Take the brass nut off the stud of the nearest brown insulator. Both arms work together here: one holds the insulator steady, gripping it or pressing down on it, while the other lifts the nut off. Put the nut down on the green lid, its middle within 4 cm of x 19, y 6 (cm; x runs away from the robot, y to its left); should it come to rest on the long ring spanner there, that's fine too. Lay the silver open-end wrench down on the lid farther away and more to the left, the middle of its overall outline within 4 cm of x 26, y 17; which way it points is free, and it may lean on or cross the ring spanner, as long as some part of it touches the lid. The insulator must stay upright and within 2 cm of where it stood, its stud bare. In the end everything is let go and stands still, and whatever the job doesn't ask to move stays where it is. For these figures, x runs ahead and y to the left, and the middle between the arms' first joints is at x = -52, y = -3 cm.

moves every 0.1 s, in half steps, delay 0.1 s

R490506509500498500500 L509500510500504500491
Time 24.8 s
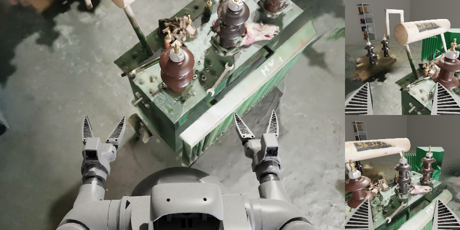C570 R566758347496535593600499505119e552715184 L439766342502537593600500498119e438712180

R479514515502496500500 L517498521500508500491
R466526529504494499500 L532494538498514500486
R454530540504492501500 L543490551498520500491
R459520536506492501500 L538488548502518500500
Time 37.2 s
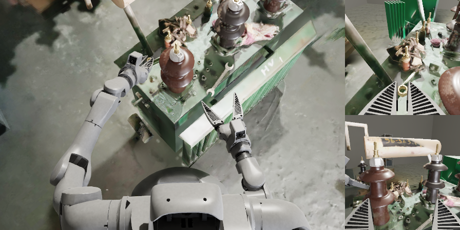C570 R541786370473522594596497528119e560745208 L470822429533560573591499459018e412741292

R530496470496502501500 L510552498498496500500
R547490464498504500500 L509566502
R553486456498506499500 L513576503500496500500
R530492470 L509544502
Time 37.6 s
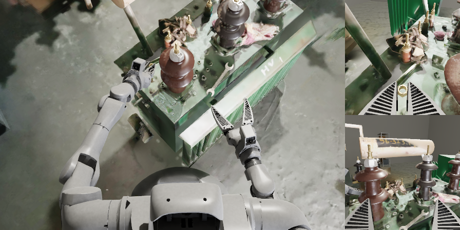C570 R550783364476523594597497525119e562740202 L472834428531561573593498462018e418744294

R530490472498504500500 L517544502
R547484464498504500500 L520558506
R545486465498504500500 L521556503
R532490472496504501500 L519540504
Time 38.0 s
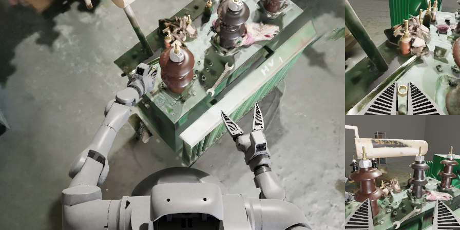C570 R559780357480525595598497522119e563735196 L475846429530561574593498464018e426744299

R527490477 L517538502
R515498484 L512528499
R504504493 L508514500
L506506499500502502516
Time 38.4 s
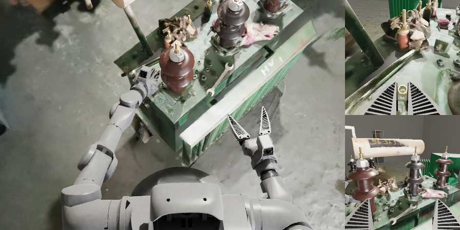C570 R563779355481526595598497521119e564732194 L476851430530561574593498464018e431743303

L504504499500502502516
L503502497500502500511
L501502498
L501504498
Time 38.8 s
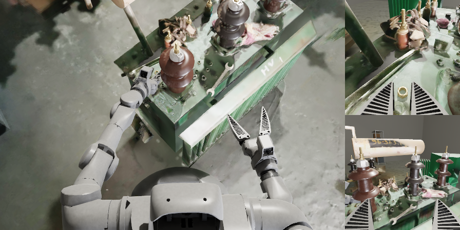C570 R563779355480526595598497521119e564732194 L477851430530561574593498463032e432743304

L501504498
L501502498
L501494494
L498486490
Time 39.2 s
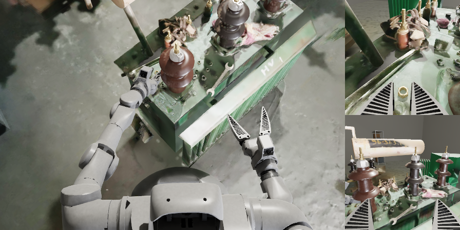C570 R563779355480526595598497521119e564732194 L477850430531560574593498463032e430743303

L490484486
L488484484
L490488486
L491492488
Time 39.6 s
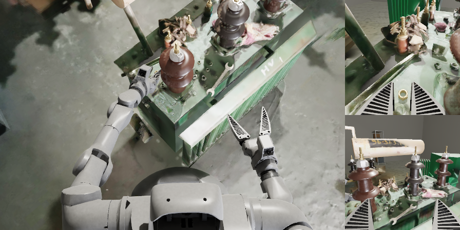C570 R563779355480526595598497521119e564732194 L476846429531560574593498463032e426744299

L493494489
L496498493
L496498493
L494496493
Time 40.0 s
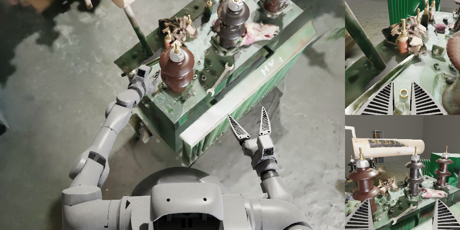C570 R563779355480526595598497521119e564732194 L475844428531560574593498463033e424745296

L494496493
L496496493
L496498493
L497502495
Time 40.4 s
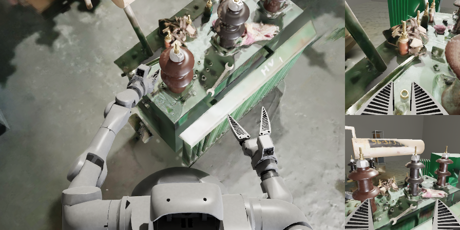C570 R563779355480526595598497521119e564732194 L474842427531560574593498463033e423745295

L497504497
L499504496
L499504496
L499504496
L499504496
L499504496
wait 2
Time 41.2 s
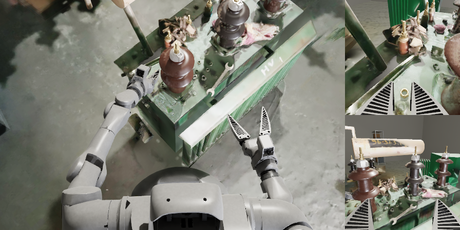C570 R563779355480526595598497521119e564732194 L474843426531561573593498463033e422746294

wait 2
L497494486
L492486475
L492482450499502502508
L492480434499504502508
L495486437
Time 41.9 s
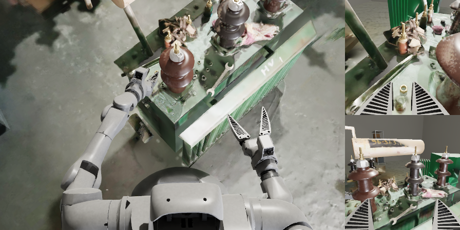C570 R563779355480526595598497521119e564732194 L473838421531561573593499462037e417747288

L503494436498502500506
L514494431498504500506
L518496430
L530500435498504500507
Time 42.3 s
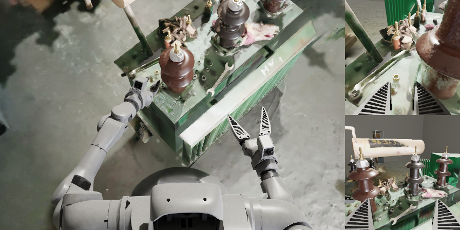C570 R563779355480526595598497521119e564732194 L474836408532561572592499460044e412748277

L547504439498504500506
L550504445e514516464
L557502453500504500507
L564502460498504500506
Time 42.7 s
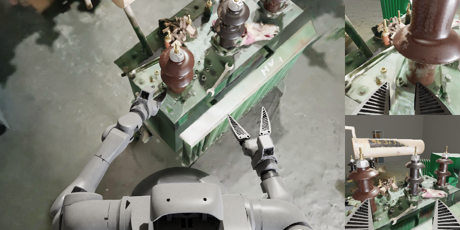C570 R563779355480526595598497521119e564732194 L482835397533562571591499459050e412750270

L568502465
L569500471
L572500473500504500500
L572498474
